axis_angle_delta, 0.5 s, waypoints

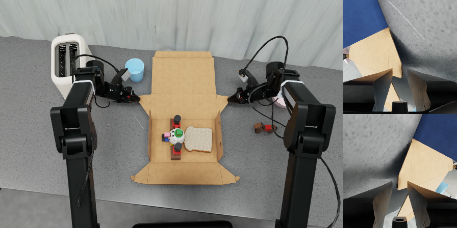R 504 -198 60, 12 69 -72, -32 71 62, 25. L 511 173 60, 8 -71 -70, 35 68 -64, 24. Camera 60 52 956, 40 -2 -92, -2 -100 1

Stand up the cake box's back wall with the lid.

right position: 0.0 0.0 -0.4; rotation: -0.89 0.33 -0.30 1.1; gripper: 0.0
left position: 0.2 0.0 0.1; rotation: 0.87 -0.30 0.38 1.5; gripper: 0.0
